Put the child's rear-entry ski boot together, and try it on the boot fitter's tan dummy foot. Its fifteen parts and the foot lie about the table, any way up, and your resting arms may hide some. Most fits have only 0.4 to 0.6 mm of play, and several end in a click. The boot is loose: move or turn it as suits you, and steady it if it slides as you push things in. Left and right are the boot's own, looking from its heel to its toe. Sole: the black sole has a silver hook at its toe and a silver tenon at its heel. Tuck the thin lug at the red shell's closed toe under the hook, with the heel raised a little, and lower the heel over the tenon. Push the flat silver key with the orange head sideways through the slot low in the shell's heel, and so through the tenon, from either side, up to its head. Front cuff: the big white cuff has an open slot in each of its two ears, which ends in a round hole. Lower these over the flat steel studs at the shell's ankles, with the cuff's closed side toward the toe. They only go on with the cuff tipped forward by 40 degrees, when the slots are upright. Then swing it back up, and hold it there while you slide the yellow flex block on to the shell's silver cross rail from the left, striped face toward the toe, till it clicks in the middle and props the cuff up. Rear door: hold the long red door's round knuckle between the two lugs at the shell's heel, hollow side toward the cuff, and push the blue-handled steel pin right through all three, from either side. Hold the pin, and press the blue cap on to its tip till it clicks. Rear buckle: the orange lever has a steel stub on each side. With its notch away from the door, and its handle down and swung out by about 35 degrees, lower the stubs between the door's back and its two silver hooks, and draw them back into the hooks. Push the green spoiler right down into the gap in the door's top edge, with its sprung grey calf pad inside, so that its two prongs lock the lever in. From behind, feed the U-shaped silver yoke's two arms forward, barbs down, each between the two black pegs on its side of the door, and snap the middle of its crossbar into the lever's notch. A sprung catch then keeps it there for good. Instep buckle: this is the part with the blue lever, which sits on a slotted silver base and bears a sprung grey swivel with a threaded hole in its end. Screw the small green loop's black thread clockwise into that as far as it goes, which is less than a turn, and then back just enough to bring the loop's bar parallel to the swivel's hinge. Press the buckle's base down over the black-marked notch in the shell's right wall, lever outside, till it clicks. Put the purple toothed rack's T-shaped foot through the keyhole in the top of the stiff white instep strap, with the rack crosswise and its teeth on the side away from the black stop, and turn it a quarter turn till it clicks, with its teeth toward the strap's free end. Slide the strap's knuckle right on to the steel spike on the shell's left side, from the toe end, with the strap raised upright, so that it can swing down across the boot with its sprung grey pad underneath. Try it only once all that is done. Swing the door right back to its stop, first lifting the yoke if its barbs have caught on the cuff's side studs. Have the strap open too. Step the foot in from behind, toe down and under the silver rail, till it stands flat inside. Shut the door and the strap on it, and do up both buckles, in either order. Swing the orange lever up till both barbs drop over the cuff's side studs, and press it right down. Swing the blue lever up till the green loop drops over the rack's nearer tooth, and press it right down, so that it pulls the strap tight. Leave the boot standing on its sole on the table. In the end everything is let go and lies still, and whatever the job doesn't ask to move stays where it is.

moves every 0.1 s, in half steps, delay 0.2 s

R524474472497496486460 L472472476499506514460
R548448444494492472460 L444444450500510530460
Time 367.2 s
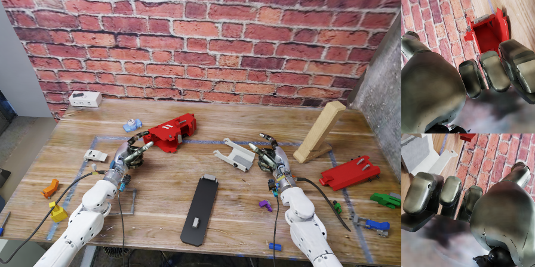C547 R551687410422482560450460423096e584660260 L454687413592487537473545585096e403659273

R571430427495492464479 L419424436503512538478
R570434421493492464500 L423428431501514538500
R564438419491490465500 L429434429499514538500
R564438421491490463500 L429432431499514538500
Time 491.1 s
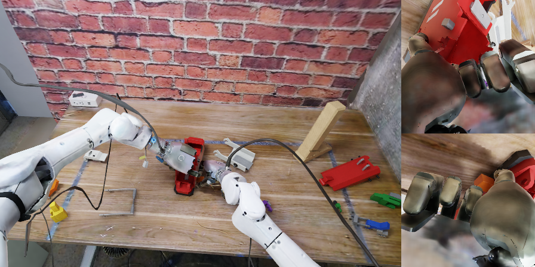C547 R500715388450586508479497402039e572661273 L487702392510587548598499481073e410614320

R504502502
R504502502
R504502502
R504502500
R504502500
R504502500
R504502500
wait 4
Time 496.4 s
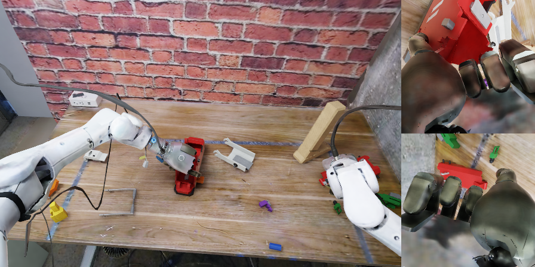C547 R611684359538592490466504406046e619619253 L487702392510587548598499480073e410614320

R550552466490504477500
R550552466490504477500
R550552466492504477500e487538489
R548554464492504478500e487540487
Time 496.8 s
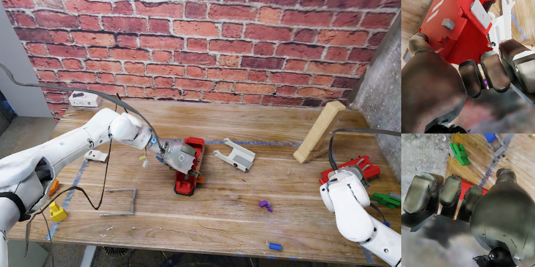C547 R621691354552584486464506407046e618623252 L487702392510587548598499480073e410614320

R547558462490506479500
R550556464490506479500
R544552467491504481500
R526536476493504488500
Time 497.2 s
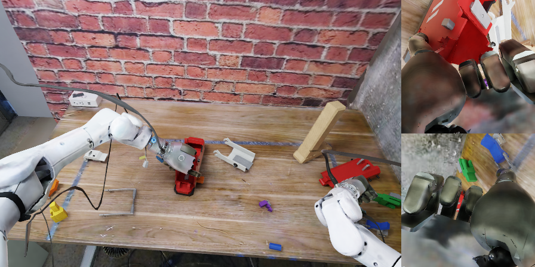C547 R633700348567572481463510408046e616629251 L487702392510587548598499480073e410614320

R523530480493504490500
R523524486495502488500
R523526486495502488500
R517522489497502492500e487524493
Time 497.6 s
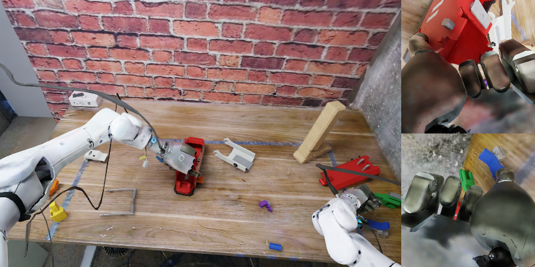C547 R638704345572566478462510408046e615632250 L487702392510587548598499480073e410614320

R513518489498502494500e489522493
R509516489498502496500
R509516489498502496500
R510514493498500494500
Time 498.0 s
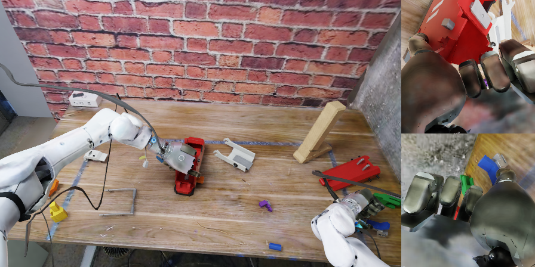C547 R642707344575561476462511408046e613636250 L487702392510587548598499480073e410614320

R507516491
R505514492498502496500
R504510496
R498508498
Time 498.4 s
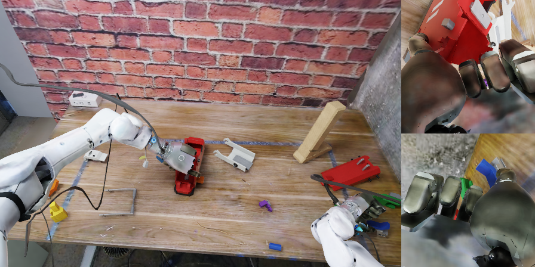C547 R644708342577558475462511408046e612637249 L487702392510587548598499480073e410614320

hold
hold
hold
hold
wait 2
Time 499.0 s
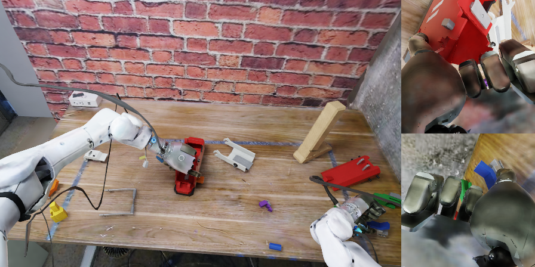C547 R643709342577558475462511408046e612637249 L487702392510587548598499480073e410614320

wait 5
R512508493500496500500
R521516488
R527518482498496500500
R523514486
R521510488
